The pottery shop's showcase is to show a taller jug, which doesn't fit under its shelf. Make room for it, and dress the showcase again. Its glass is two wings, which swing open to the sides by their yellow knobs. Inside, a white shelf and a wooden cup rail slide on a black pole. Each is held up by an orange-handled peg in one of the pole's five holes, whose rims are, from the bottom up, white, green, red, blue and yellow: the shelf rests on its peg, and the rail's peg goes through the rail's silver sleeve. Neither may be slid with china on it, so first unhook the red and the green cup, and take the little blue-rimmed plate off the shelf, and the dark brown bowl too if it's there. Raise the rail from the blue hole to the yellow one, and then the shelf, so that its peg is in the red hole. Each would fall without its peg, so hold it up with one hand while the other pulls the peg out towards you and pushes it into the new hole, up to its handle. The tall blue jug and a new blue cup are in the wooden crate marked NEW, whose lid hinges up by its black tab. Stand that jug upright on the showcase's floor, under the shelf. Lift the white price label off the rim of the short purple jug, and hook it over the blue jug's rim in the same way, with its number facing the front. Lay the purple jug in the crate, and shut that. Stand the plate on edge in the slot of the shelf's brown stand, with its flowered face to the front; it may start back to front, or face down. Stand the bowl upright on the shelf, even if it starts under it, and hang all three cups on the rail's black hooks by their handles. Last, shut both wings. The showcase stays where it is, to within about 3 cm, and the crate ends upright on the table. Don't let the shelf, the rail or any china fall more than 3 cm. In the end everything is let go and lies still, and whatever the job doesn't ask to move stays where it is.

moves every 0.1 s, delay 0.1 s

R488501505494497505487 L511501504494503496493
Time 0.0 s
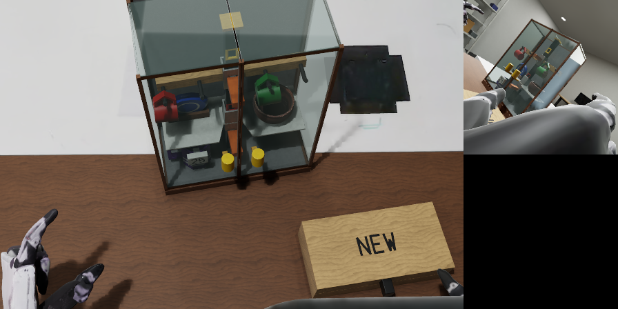C562 R578671308418475551554438557089e604697209 L456670308579497561461420545085e436699210

R474500510488495510487 L525504509488506492493
R465499511487493512487 L534503510487508491490
R464497511487493512492 L535501510487508490492e504504511
R465497511487493512489e489508516 L533501510487508490490e504504513
R465495511488493513492e487509519 L534501509488509491493
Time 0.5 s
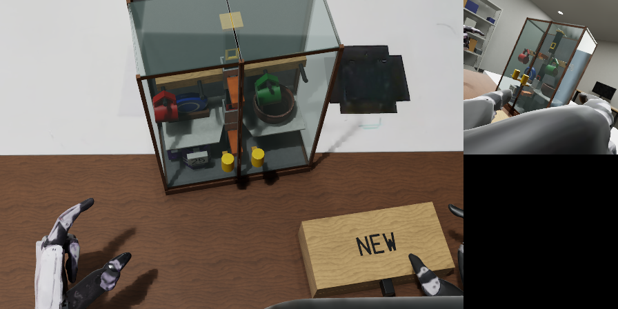C562 R565673314418473551558466574065e599700214 L468672314584496555454440565069e439701213

R465495512488493512488 L534500509488509490490
R464495512487493513491 L534500510487508490492
R464494511487493513488 L534500510487508490490
R465494511488493513492 L533499510488508490493
R478493507494495508500 L522498506494506494500
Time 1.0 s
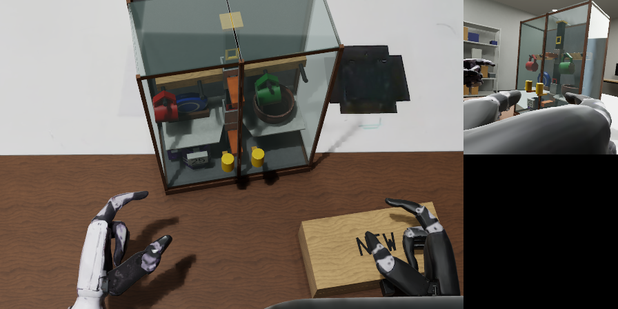C562 R550674321419469550553499585045e595702225 L482673319588491546454466582052e444704220

R481494507495496507492 L520498505495505495492
R481497507493497507491 L520501505492505494492
R480499506494494501500e540479545 L522500505492505494500
R487495505497496501500e520486530 L515499503496504497500
R493495502 L513499503496504497493e475493519
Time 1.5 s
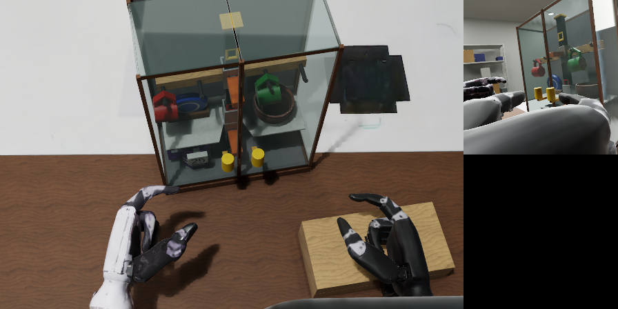C562 R542673324420466550548515587036e604698239 L489673322590487541457478587043e447705227

R497496500 L513501503495504497493e460487525
R499498499e512492509 L513503502497505502500
Re515489511 L511501502498503500500
R499498499 L510502502497503499500e484492518
R500497500 L510503502496503499500e484491518
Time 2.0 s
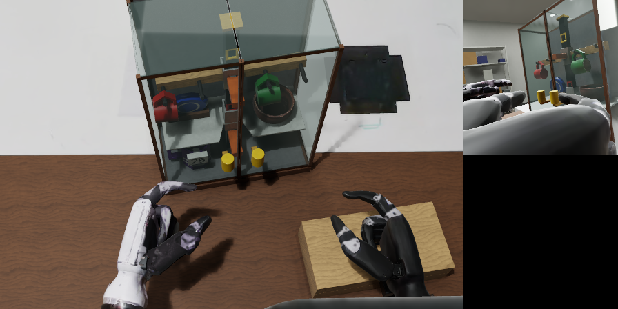C562 R541673324420465549547515587036e608695244 L494673324591483539459488591036e439702235

Re511491509 L509501502497503500500
Re513489511 L507501501498503500500
L504502500
L502503500e492496505
L502503499e493496505
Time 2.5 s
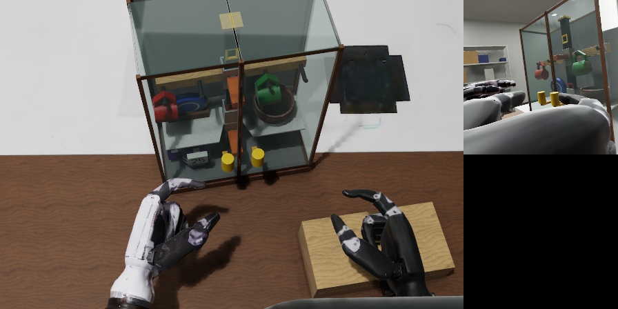C562 R540672324420465549547514587036e610693247 L496672324591483537461492592036e436700239

L502502499
hold
hold
hold
hold
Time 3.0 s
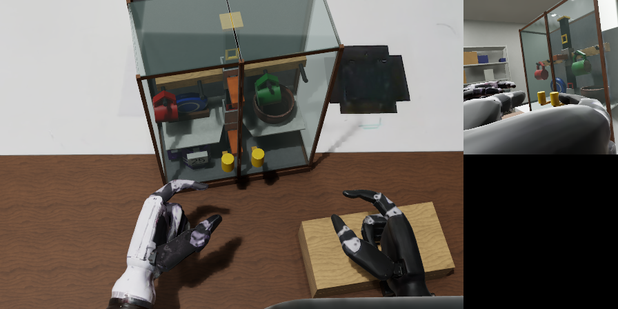C562 R541672324420465549547515587036e611692247 L497673324592484536462491592036e434699240

hold
hold
hold
R488502509
R476504519
R469503524 Le488493508
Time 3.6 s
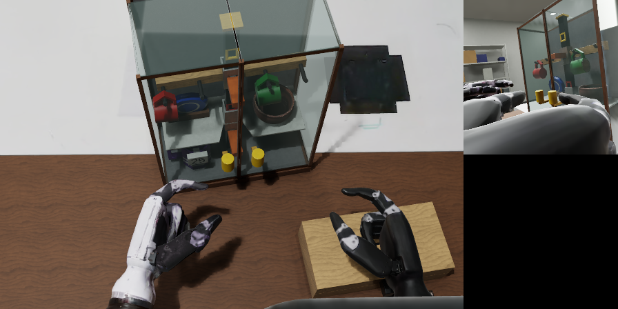C562 R538674327420466549547515587036e608693250 L497673324592484536462491592036e433699241

R477499516 Le485490511
R478499516501502500500e479501522
R474502520501504500500e472503524
R468502524501503500500 Le487490512
R475499516 Le483487515
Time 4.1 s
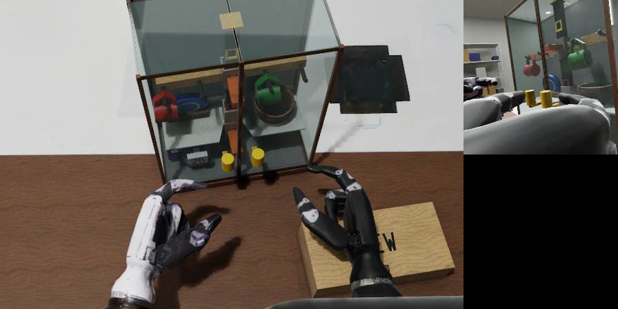C562 R526675337422466553551515585036e595695260 L497673324592483536462492592036e430697244

R477502516501503501500
R474506520501506500500
R480506515500504500500 Le488489512
R480504510 Le486487514
R483506512e477503502
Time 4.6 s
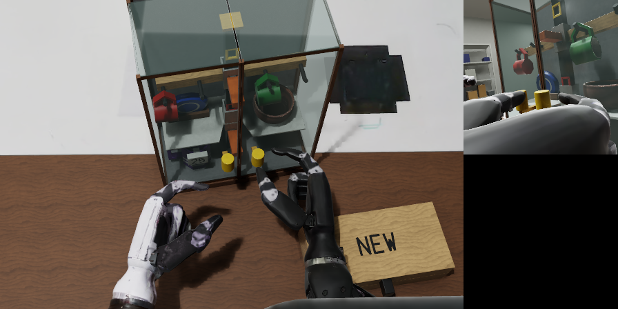C562 R516677344425465557555515582036e582696265 L497673324592484536462491592036e427694248

R489506509e482504499 L496499515500493501500
R493502503 L493499528499486502500
R498500500500500501476 L497503527502483501500
R499500500500500500476 L500505520506483499500
R499500500500500500494 L504514513505483498500
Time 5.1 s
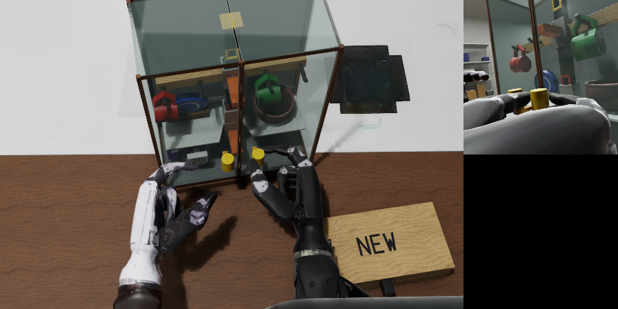C562 R513679346425465556555514582018e579697266 L494674334582485555443486581036e434696252

L506518510504484499500
R514500496498497500500 L511521506503487499500
R529500492497495500500 L512521504504488499500e546518483
R535501489497494500505 L511520503504489499500e547517480
R538501493497495500500 L511517505501492496500
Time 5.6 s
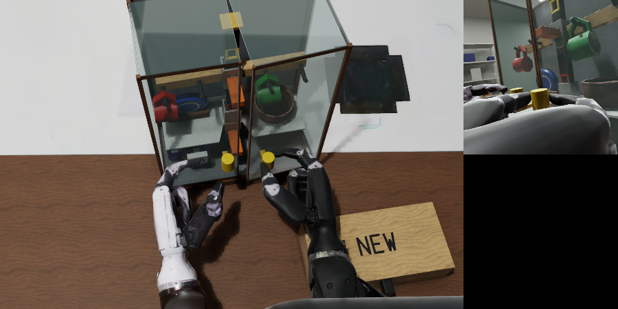C562 R520679344422467553550516585018e587695264 L497682338567480572426479564036e452703249

R540501496497494500500 L514508508501495497500
R539501498497495499500 L513499510503496499500e530502502
R541501503498498499500e545477500 L513492510503498499500e530502501
R541500506e543475501 L511491509501499497500
R538500507499499498500 L509491508
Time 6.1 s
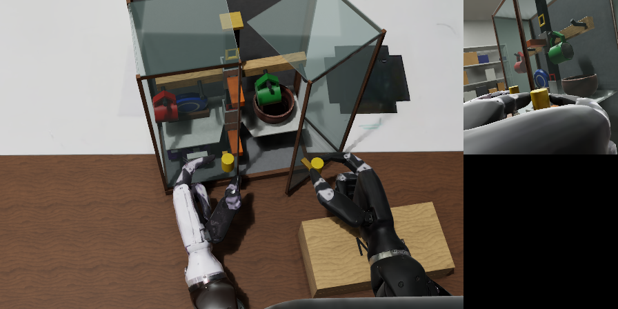C562 R538679343419467548543521588018e606689261 L502684343563479575422480559036e467705247

R537501511 L506493505e516500500
R538500515 L504493502e515501495
R536501516 L501496500
R535501521499501501500 L501496499501499499476
R533500524498500502500 L501496499502500499476
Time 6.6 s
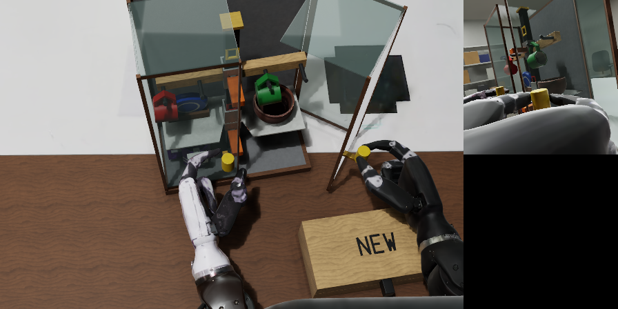C562 R554679350417468546542521589018e617681261 L503683344562479575422480559021e472705246

R531500524497500503500 L502495499502500499492e506500497
R526500525496499505500 L501496499e508500496
R524500528495498505500 L501497499
R522500528496498505500 L501498500
R514499518497499503500 L501498500501500500506
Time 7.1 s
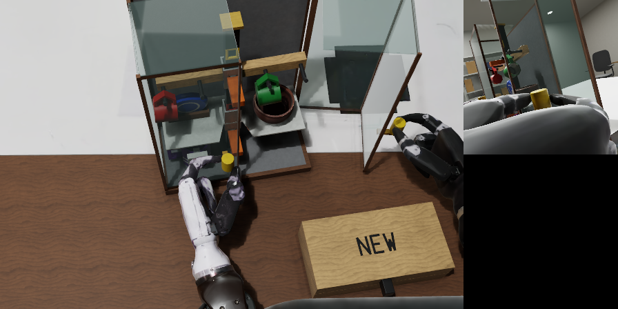C562 R567679363418465546537529588019e620676265 L503683344562479576422480559017e473706245

R509499515498499503500 L493498495500502500500
R508499516497499503500 L488498491499504499500
R509500517497500503500 L485497490500504499500
R506499514498499503500 L487498491500503500500
R505499512498499503500 L489498493500503500500
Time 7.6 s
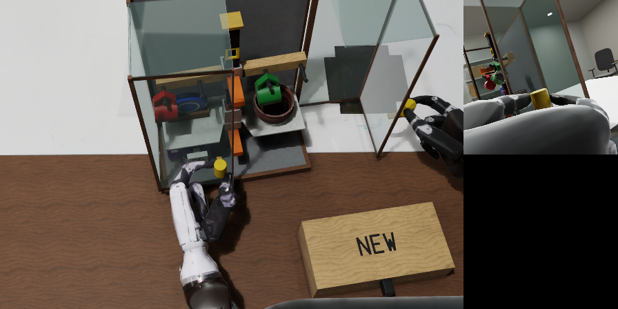C562 R571679369418464545534532588019e618674270 L499683341566479573425481563017e468706242

R504499510498499503500 L491498494
R503499508498499503500 L492498495500502500500
R503499508498500503500 L492498495499502500500
R504499508498500502500 L492498495499502499500
R503500507 L493498495
